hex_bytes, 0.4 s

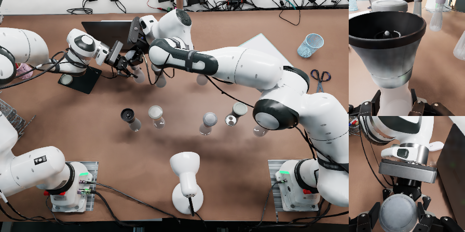R -219 822 574, -69 72 8, 12 0 99, 64. L -220 974 573, 80 55 -25, -30 0 -95, 49. Camera 1044, -2 95 32, 100 2 0

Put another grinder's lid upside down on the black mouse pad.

7FF7FE7FA800800800BD6800800800800800800E53
